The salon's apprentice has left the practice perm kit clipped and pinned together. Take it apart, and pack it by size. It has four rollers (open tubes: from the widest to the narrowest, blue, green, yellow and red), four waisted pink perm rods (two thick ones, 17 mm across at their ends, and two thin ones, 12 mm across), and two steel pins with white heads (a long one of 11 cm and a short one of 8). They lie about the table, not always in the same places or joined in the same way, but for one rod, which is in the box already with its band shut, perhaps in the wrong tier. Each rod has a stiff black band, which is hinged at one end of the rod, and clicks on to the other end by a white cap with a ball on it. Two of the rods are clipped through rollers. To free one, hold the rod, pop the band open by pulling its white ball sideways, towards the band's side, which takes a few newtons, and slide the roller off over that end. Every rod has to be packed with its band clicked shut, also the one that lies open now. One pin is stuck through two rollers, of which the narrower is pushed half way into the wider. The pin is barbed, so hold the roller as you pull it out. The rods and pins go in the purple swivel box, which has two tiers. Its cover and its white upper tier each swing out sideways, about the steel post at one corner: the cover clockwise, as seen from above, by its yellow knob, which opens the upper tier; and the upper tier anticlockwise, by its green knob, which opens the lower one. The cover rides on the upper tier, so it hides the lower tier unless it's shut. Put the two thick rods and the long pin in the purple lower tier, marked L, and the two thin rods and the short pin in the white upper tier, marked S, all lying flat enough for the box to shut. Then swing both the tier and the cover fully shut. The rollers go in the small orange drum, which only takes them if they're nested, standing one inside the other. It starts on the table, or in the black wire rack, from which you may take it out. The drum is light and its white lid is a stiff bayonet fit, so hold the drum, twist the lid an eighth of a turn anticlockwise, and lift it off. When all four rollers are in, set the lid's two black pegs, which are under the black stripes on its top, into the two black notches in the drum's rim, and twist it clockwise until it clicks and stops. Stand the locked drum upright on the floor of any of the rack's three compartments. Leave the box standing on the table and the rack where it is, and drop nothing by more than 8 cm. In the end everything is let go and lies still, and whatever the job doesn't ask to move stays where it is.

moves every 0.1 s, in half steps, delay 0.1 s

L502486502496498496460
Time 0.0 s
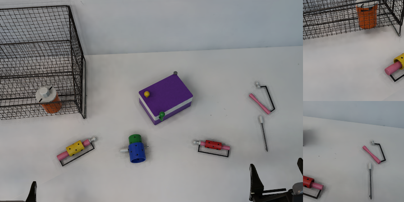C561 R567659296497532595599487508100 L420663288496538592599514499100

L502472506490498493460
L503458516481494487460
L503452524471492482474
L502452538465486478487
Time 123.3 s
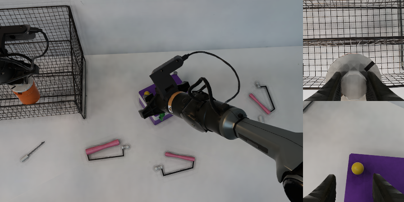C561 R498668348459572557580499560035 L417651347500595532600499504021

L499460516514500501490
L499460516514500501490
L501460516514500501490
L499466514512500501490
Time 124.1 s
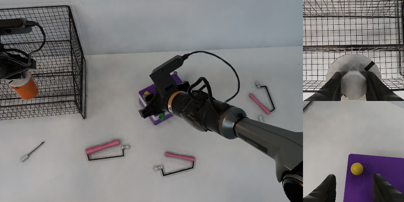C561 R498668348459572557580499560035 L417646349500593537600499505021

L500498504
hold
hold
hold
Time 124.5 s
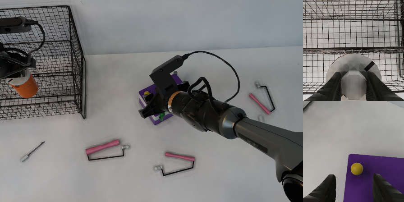C561 R498668348459572557580499560035 L417646350499592538600499505021

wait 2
L502514498
L504528498
L506548498
L504564498
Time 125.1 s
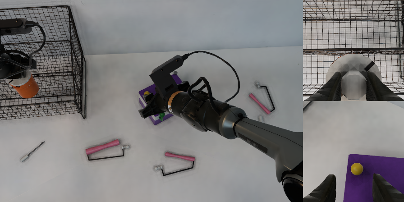C561 R498668348459572557580499560035 L417648350499592539600499505021

L504572500
L504576502
L506572502
L506570500
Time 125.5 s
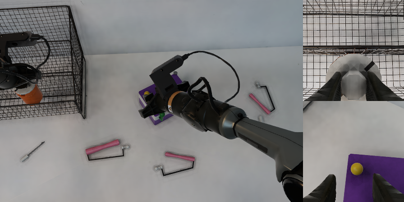C561 R498668348459572557580499560035 L417659350498592540600499506021

L506560500
L508550500
L508542498
L508540498
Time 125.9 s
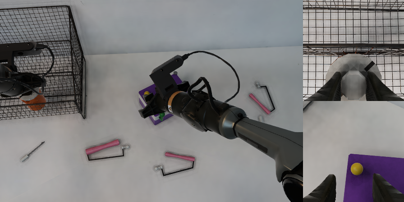C561 R498668348459572557580499560035 L416666350498592540600499507021

L508532496
L508524496494504500490
L508518496494504500490
L508516496
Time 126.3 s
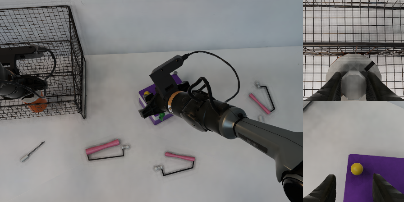C561 R498668348459572557580499560035 L417668350498592540600499507021

L508514496
L506514496
L506510496
L504506496
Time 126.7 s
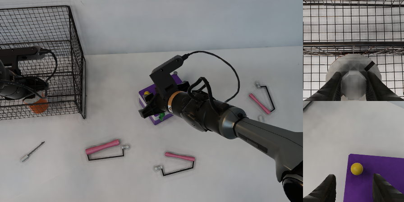C561 R498668348459572557580499560035 L417669350498592539600499505021

L502504496
L502502496
L500502498
hold
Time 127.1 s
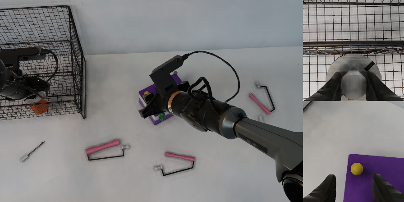C561 R498668348459572557580499560035 L417669350499592538600499505022

hold
hold
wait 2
R496508494502498506500 L500498500502500500516
R493514488505494512500 L500498500502500500516
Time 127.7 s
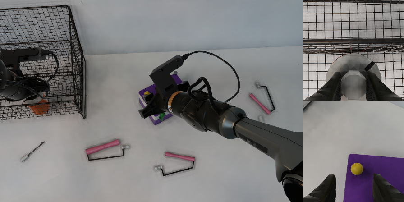C561 R498668348459571557580499560035 L418670349499593537600499505023

R501520486513496517500 L500480500500500500512
R509522486521500517500 L500462500
R518514495521504513500 L500450498
R524506503520508507500 L498446494
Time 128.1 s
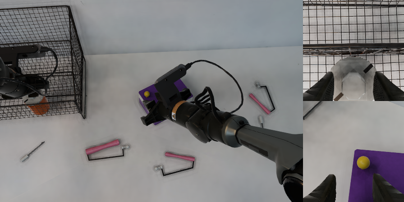C561 R499672345452563561580501561035 L418665350499592538600499505036

R516500503514506503500 L498464492
R510500503510502501500 L496482494
R506500500 L496494494
L494498494
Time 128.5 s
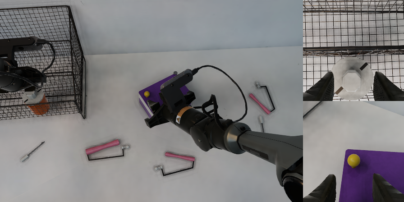C561 R501672346453559565581500559035 L418661350500592538600499504036

L494498496
L494498496
L496498496
hold
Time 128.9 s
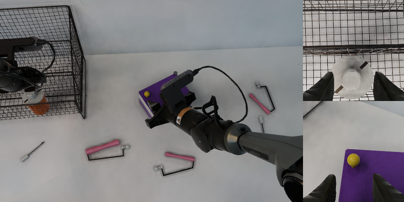C561 R501673346453559566581499559035 L418661350500593538600499504036

hold
hold
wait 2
R491508512
R483516523
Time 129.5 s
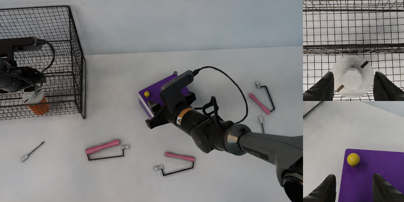C561 R501673346453559566581499559035 L418661350499593538600499504036

R474522535
R470522542
R468520542
R470518538
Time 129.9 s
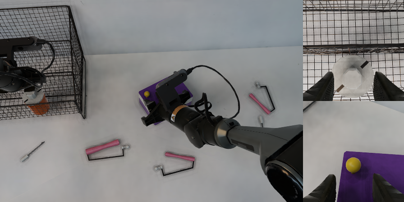C561 R498678350453560565581499559035 L418661350499593538600499504036

R479508527
R487498515
R492492508502500502495
R492492506502500502495
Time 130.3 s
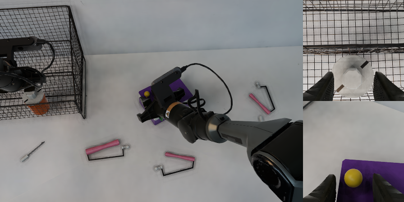C561 R496681354453560565581499559034 L418661350499593538600499504036

R494492506502500502492
R494492506502500502492
R494494504502500502492
R496496502500500502492
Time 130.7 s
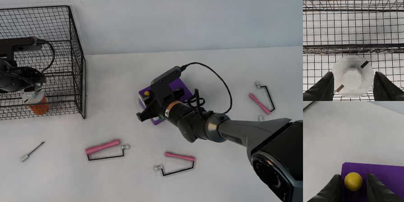C561 R495680354453559566581499559023 L418661350499593538600499504036

R498498500500500502492
R498500500500502502492
R500500500500502500494
R500500500500502500495
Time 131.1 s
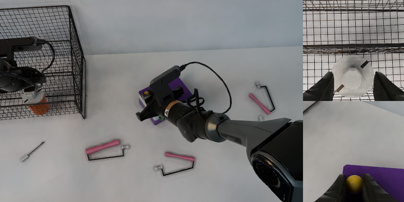C561 R495680354453559566581499559016 L418661350499593538600499504036

R502500502500500500495
R500500500500500500506
hold
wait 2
R487498519
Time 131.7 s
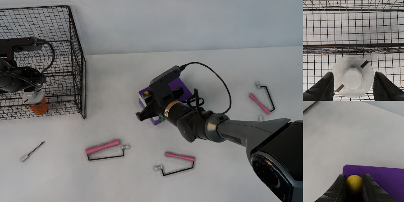C561 R495680354453559566581499559016 L418661350499593538600499504036

R474498539
R465496558
R464496568500502500500
R474496575500504500500
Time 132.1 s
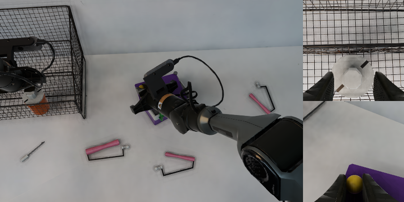C561 R489680363453558566581499559016 L418661350499593538600499504036

R482496579500506500500
R492496582498508498500
R500496580498508498500
R508496569498508498500
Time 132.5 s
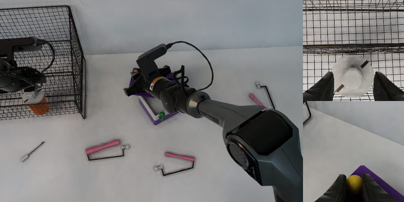C561 R487680377456558569584499555016 L418661349499593538600499504036

R513498557498506498500
R510496539
R509496526498502500500
R505498516
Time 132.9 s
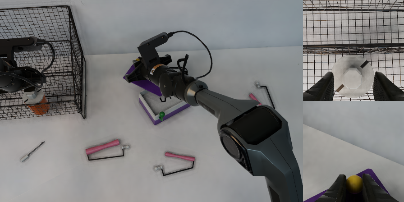C561 R488680385458558570585499552016 L418661349499593538600499504036

R503498510496498502500
R504498508
R502498508
R502498506496500500500
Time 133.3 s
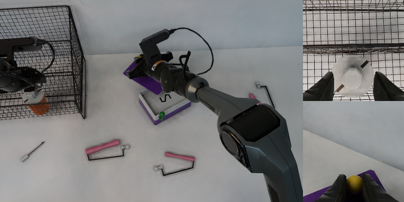C561 R489680387458558570586499552016 L418661349499593538600499504036

R504498506
R504498508498502500500
R505500510498504498500
R509498517
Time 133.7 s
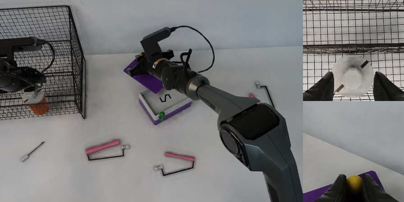C561 R490680389459558570586499551016 L418661349499593538600499504036

R513498521500506498500
R519498527500508498500
R524496531500508498500
R528496534498510498500
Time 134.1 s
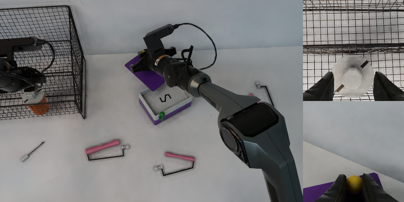C561 R493680394460557571587500549016 L418661349499593538600499504036

R530496534498510498500
R521498521498508498500
R512498509
R506498502
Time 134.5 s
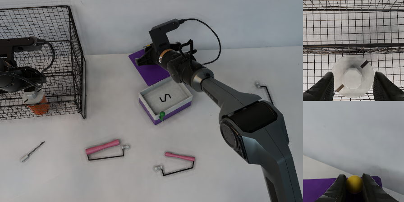C561 R496680398463558573589500545016 L418661349499593538600499504036

hold
hold
hold
hold
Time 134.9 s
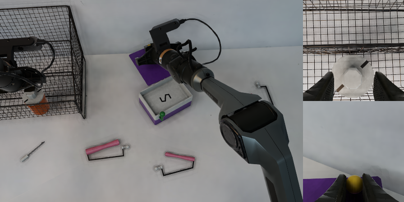C561 R497680398464558573589500545016 L418661349499593538600499504036

R502498498500500498517
R500498498500500498517
R500498498500500500510
hold
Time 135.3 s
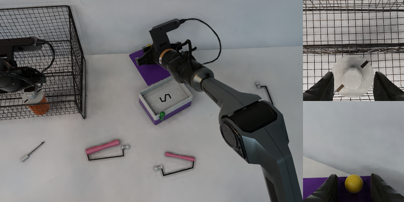C561 R497680398464559573589499545032 L418661349499593538600499504036

hold
hold
R505474490
R509452480
R510442470498498496500
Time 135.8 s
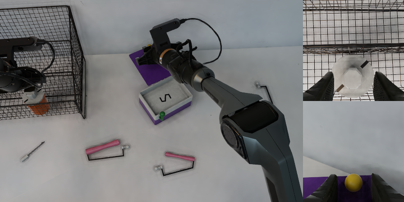C561 R497678397464558573589499545032 L418661349499593538600499504036

R508446462496496492500
R503472444493488482537
R498494426489482473537
R492502391484470461522
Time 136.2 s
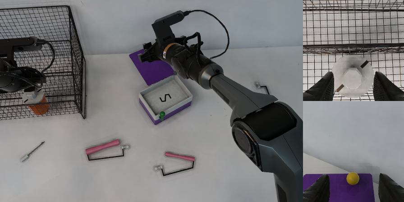C561 R499669391465561571588495547056 L418661349499593538600499504036

R489498363482462453500
R497488338481452447500
R505482324481446447500
R518494317479442447500
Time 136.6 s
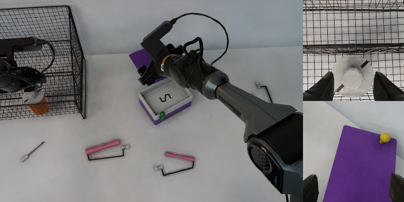C561 R498665366469577555568477570068 L418661349499593538600499504036

R528510317477440449500
R540538320471440448500
R545558324465440450500
R551578336461446452500
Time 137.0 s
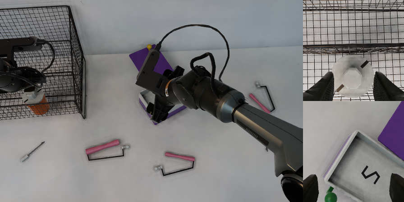C561 R504667337478591534533474591068 L418661349499593538600499504036

R554586347458450454500
R551582373462460460500
R548574394464466466500
R536558424471476476500
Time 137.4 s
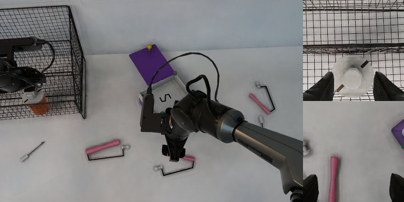C561 R512679316494599512505489599068 L418661349499593538600499504036

R529550439475482481500
R520536461483490487500
R513524475488496491500
R509518482492498494500
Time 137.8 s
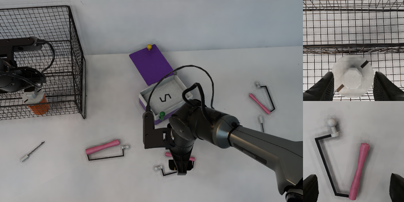C561 R514683311499600504498496600068 L418661349499593538600499504036

R507516484492498496500
R507516484492500496500
R507516486492500496500
R507512488494500496500
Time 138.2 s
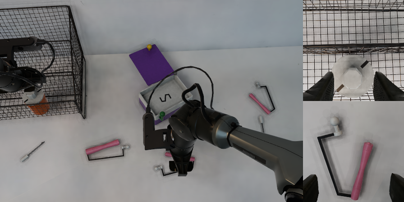C561 R515684310500600502498498600068 L418661349499593538600499504036

R504506492
R500502496
hold
hold
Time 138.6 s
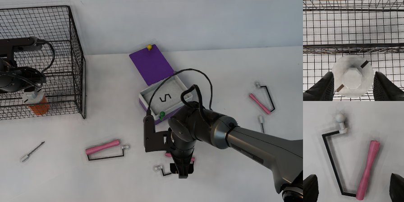C561 R515685309501600501498499600068 L418661349499593538600499504036

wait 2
R502520500
R504538500
R504552498502498500500
R502554504
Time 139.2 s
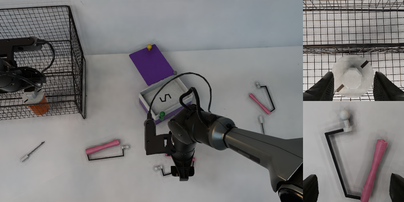C561 R517689307503600499497501600068 L418661349499593538600499504036

R500544508
R498536508
R498520508
R498510508
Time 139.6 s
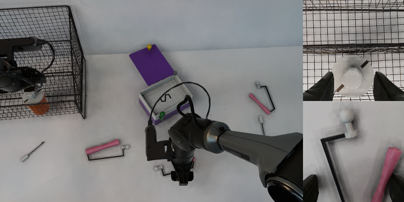C561 R517695307503600499497501600068 L418661349499593538600499504036

R497502510504498502492
R500502508504498502492
R500502508502498502485
R500502506502498500485
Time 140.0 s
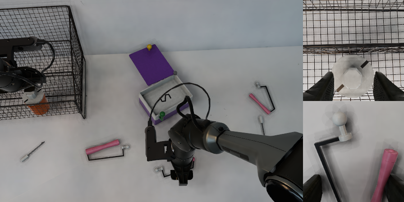C561 R516696307502600500497500600056 L418661349499593538600499504036

R500502504502500500485
R500502504502500500485
R502502502500500500485
R502502500500500500485
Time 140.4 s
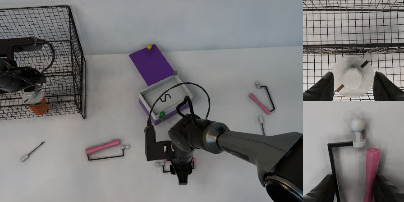C561 R516696308502600501496499600032 L418661349499593538600499504036

R502502500500500500485
R500500500500500500485
R500500500500500500492
R500500500500500500492
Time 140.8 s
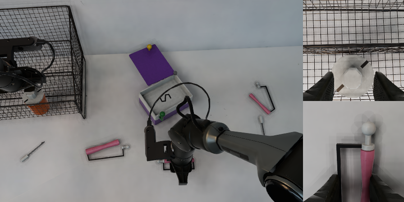C561 R516696308502600501496499600029 L418661349499593538600499504036

R500502500500500500492
R500502500
R500500500
hold
R500476500
R500452500
R500430502502500502490
R493412510506500504490
